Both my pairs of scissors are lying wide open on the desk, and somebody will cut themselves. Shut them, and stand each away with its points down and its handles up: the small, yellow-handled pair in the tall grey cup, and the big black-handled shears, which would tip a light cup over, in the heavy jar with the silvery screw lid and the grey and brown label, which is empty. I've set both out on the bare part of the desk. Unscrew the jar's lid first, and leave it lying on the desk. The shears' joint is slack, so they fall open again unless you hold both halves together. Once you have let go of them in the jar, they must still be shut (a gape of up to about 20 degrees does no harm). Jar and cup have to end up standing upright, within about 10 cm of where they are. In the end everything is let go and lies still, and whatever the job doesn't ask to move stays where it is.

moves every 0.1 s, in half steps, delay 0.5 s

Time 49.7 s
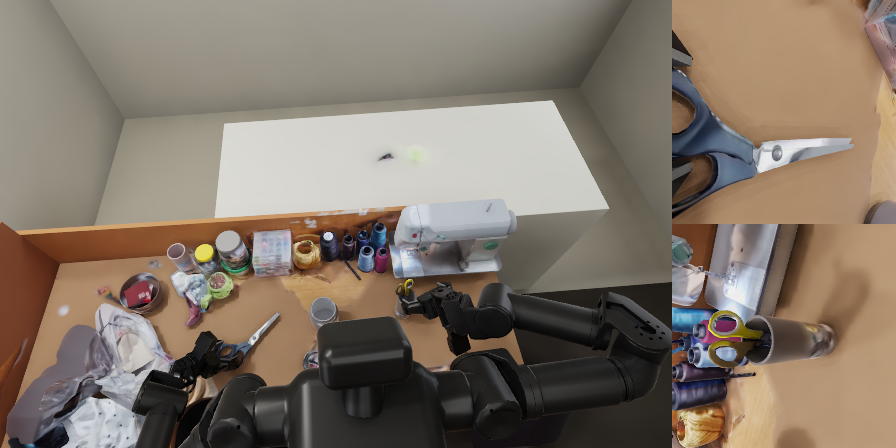C558 R555772358476579556409502458106e640697295 L409830333544575550576500435062e401741237

L501496504
L501498504
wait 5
L500486500
L500472500
L516438505
L533414507
L542398513
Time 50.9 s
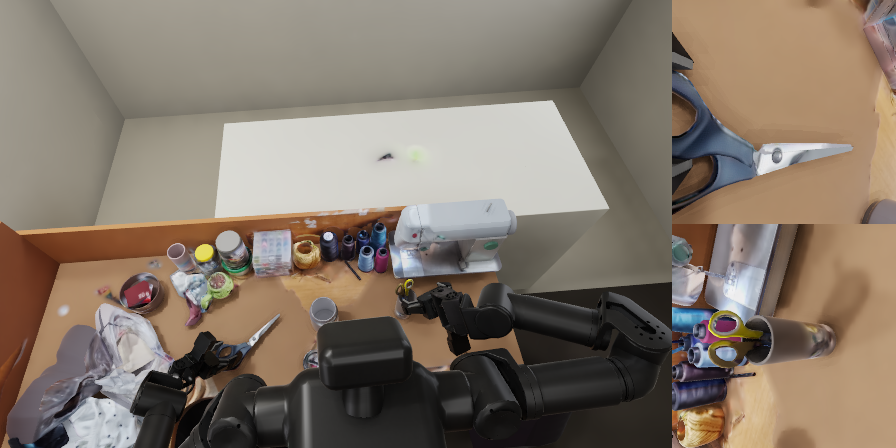C558 R555772358476579556409502458106e640697295 L409830333544575550576499435062e400739235

L542400513
L542400513
L542402513
L523440507
L507478502
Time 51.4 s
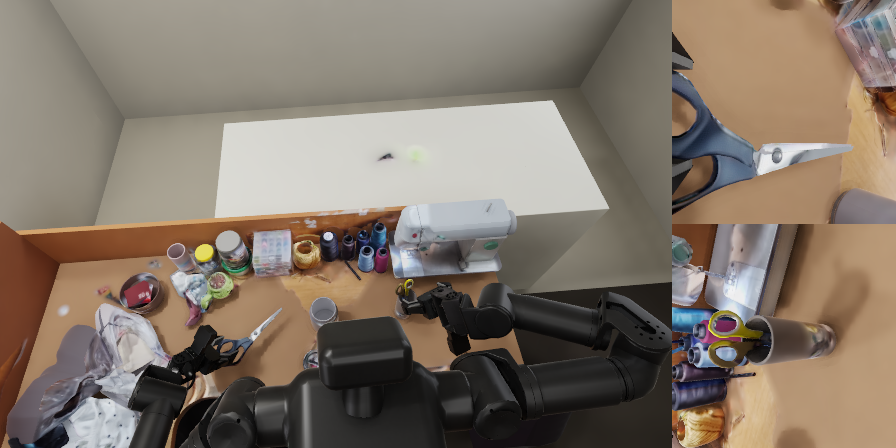C558 R555772358476579556409502458106e640697295 L415812335544575550576499435062e399734231

L498502497
hold
hold
L503500500e502502499
L510496507503504498490e502508503
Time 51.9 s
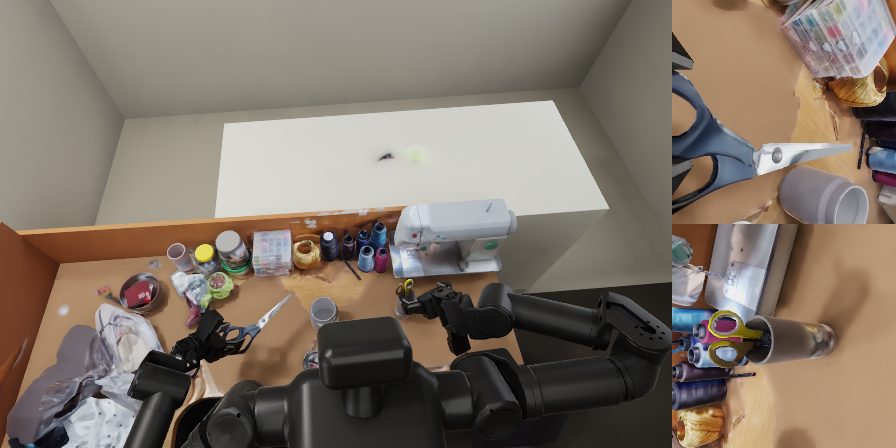C558 R555772358476579556409502458106e640697295 L422797337544575550575500434062e399730229

L523490517509508496490e505516506
L535486529512510493490e507526512
L548480537514512492490e509534518
L561472544519516488490e511542524
L575464549523522487490e513548530
L583458553526524488490e515552539
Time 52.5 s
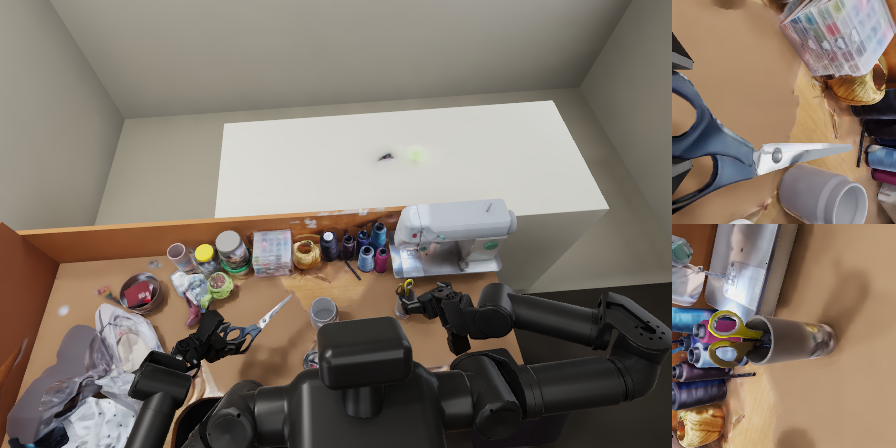C558 R555772358476579556409502458106e640697295 L424796338546573551574500433062e399732229

L595450556528528487490e516556548
L604442554530532487490e518558557
L613432553534538489490e520558566
L621424547537542492490e520556576
L627416539539544495490e521552584
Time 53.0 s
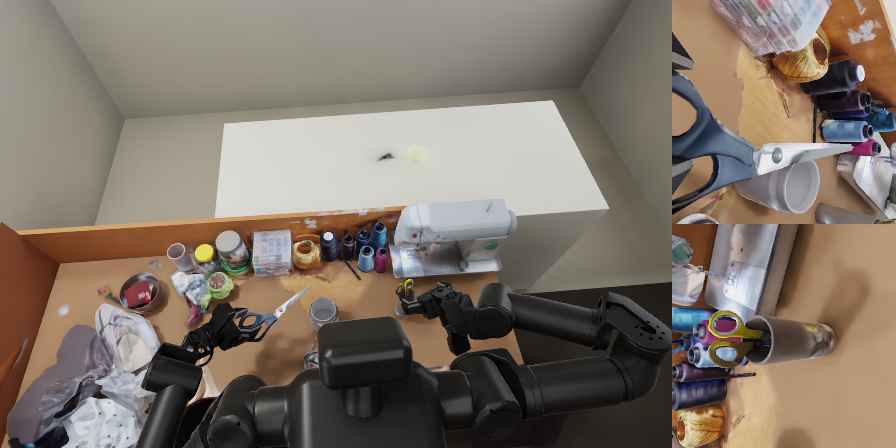C558 R555772358476579556409502458106e640697295 L439789349560559553563506422062e402741236

L632412528543548497490e523546593
L634412514546552501490e524538602
L632414503546554505490e523530610
L628418491547556509490e525520616
L623426480549558515490e525508622
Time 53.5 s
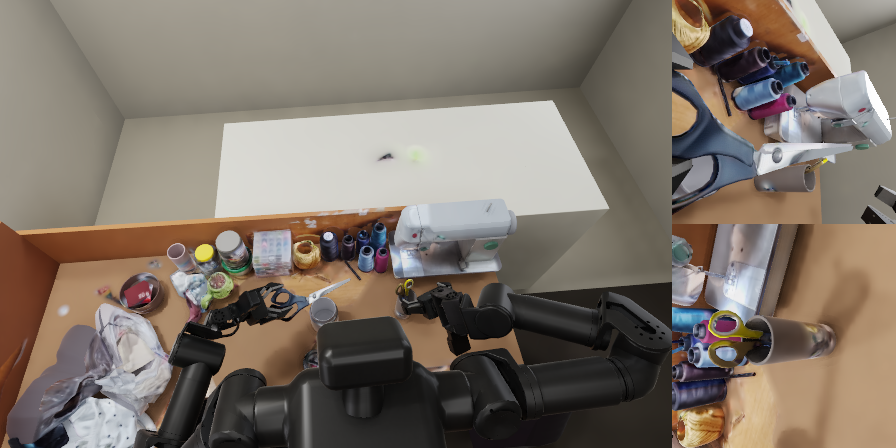C558 R555772358476579556409502458106e640697295 L468773360581540543535527410062e407754252

L613436470553558520490e526496623
L602448463555556526490e525484622
L590464460556556531490e526472621
L575478460557554535490e525460619
L560492467557550539490e525450612
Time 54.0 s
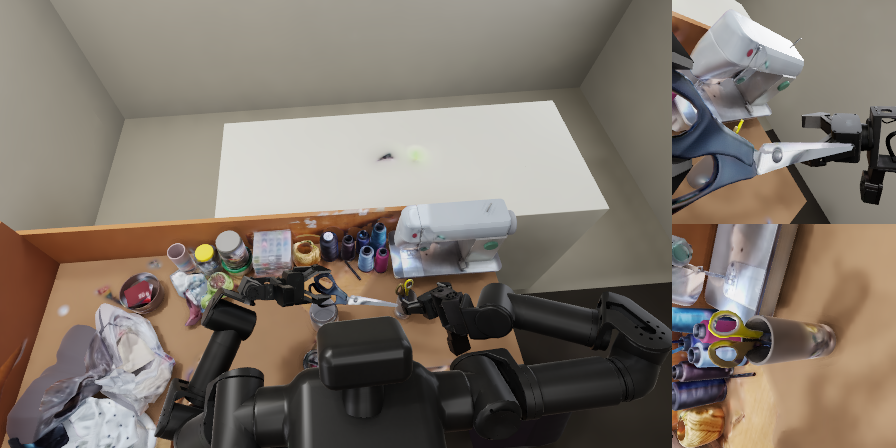C558 R555772358476579556409502458106e640697295 L500753358593534514489563423062e413760278

L543502475557548542490e524440605
L528510484558546544490e524432597
L515516496558540547490e522426589
L502520509555536546490e522424579
L492518519554534545490e519422568
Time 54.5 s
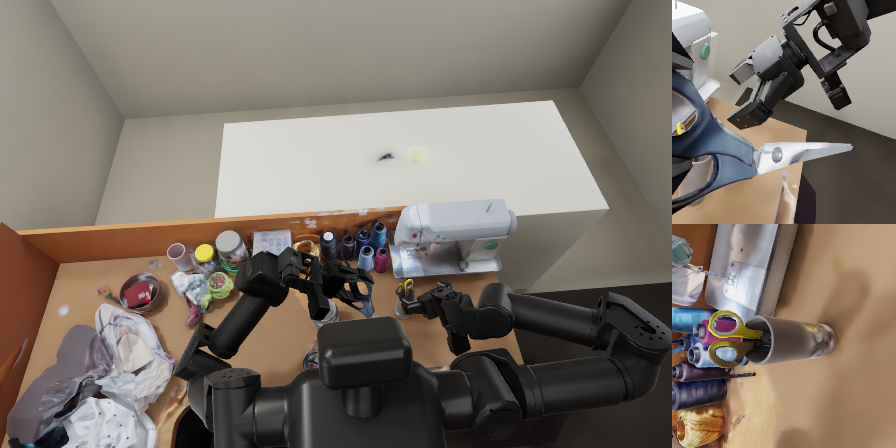C558 R555772358476579556409502458106e640697295 L521747349581559494442578476062e419754306

L483514530552528546490e519422558
L478508537549524545490e519422551
L473504541546522541490e516426541
L470500543541518537490e513432533
L471496542535514533490e512440526
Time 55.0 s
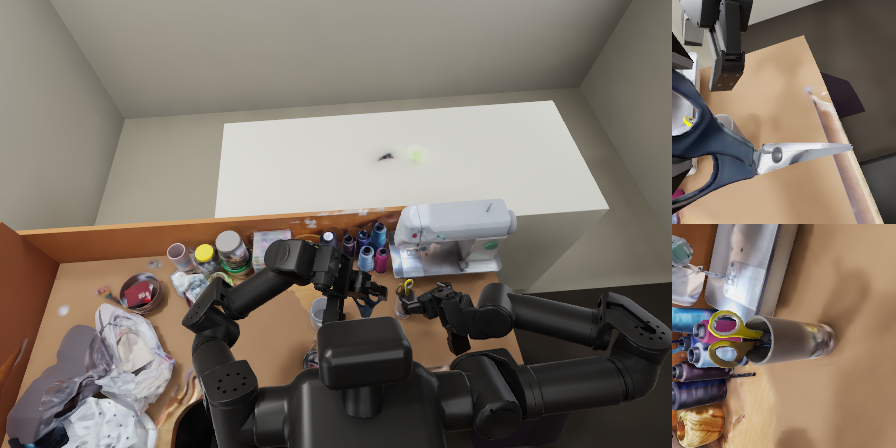C558 R555772358476579556409502458106e640697295 L523752349547588509417541537062e425736328

L476492538531512527490e510448520
L480490533524510522490e508460514
L484492525518506517490e507470510
L491494514510502510490e505482506
L495498506506500505490e501490502
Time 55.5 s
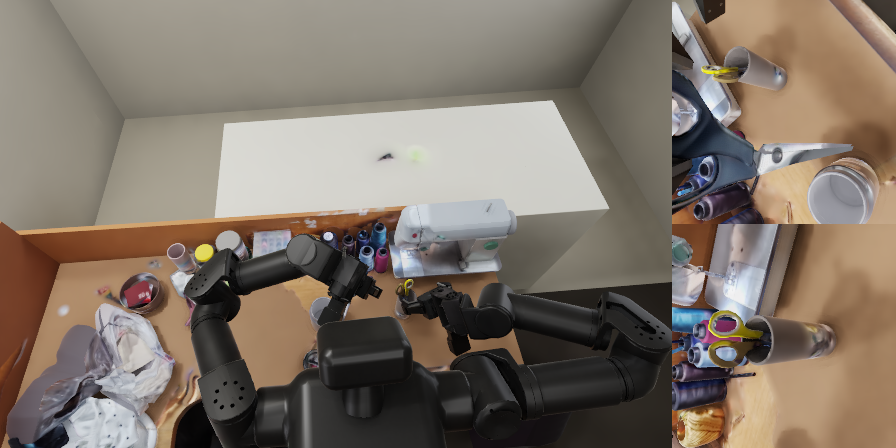C558 R555772358476579556409502458106e640697295 L516752358522591534418499557062e428721337

L498498504
hold
hold
hold
hold
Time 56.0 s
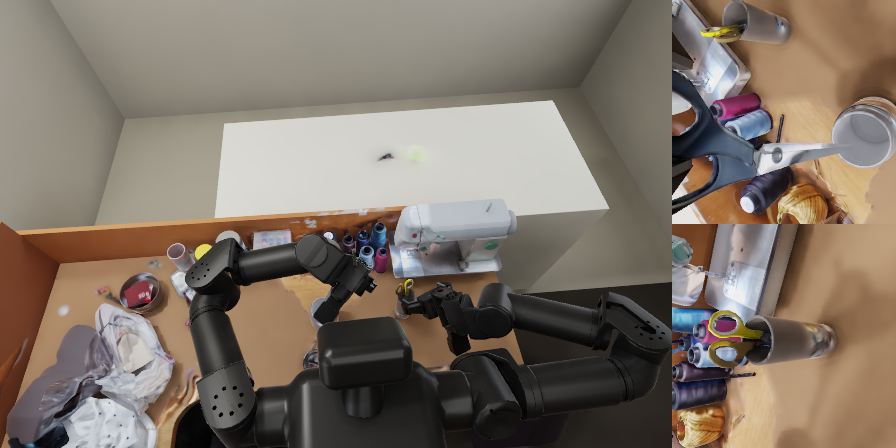C558 R555772358476579556409502458106e640697295 L513751363513588545422482560062e430714339

L499524498
L499550496
L493572488e483512490
L486576488e474506489
L484552495
L484552492
L484564489
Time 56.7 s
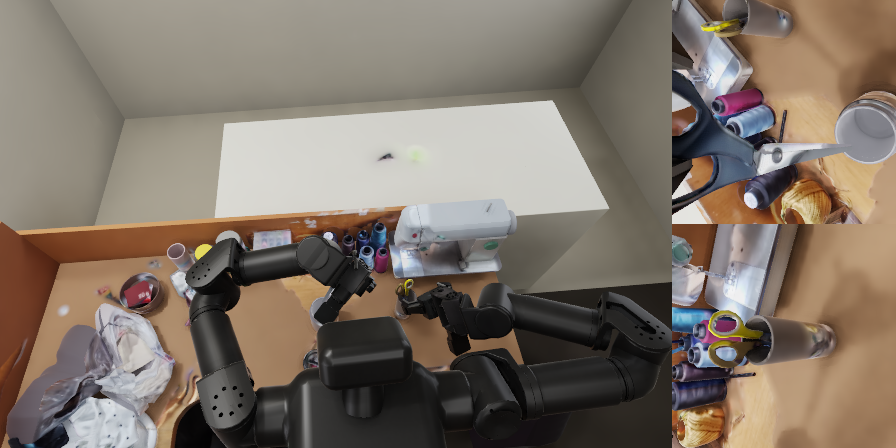C558 R555772358476579556409502458106e640697295 L513755363513587547422480559062e429715339

L483560488e482518486
L486552488e484512489
L486544495
L487544492
L491536492
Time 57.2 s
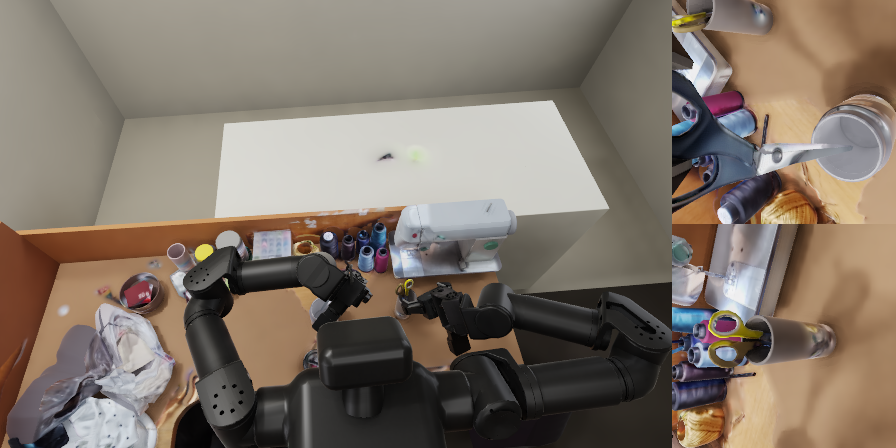C558 R555772358476579556409502458106e640697295 L510770361513587547422480559062e425719336

L492528493
L495518496
L495516496
L495516496
L495516496
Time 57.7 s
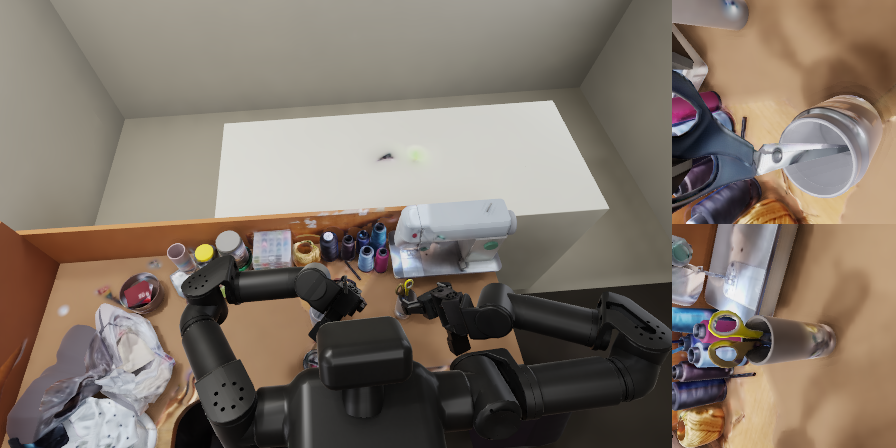C558 R555772358476579556409502458106e640697295 L508781360513588546422480560062e422724333

L495514496
L495514496
L495516496
L496514498
L496508498
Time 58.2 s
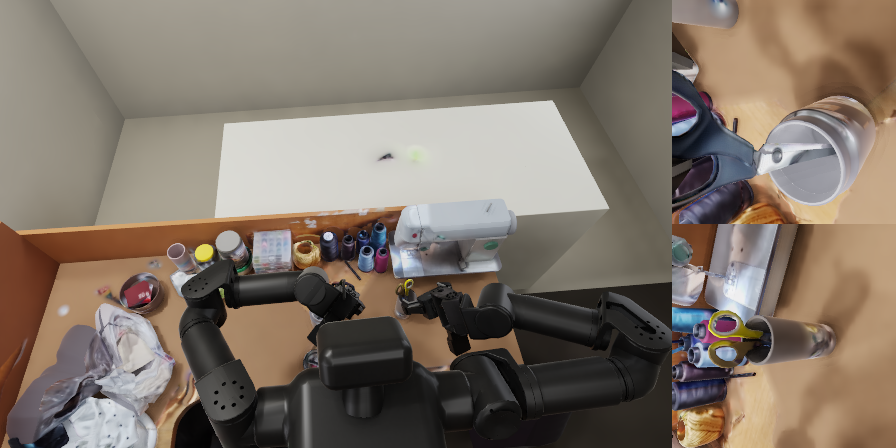C558 R555772358476579556409502458106e640697295 L507784359513588546422480560062e421726332

L497504500
L499504498
hold
hold
hold
